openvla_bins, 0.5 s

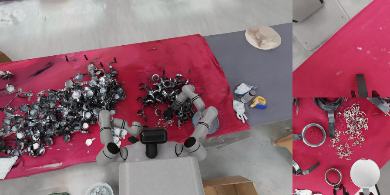R 147 169 1304, -44 70 56, 63 69 -37, 11. L -37 304 1389, 10 34 94, -86 -44 25, 36. Camera 1421, -1 -47 -88

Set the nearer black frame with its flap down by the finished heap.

128 128 128 128 128 128 0 127 134 137 128 128 128 143
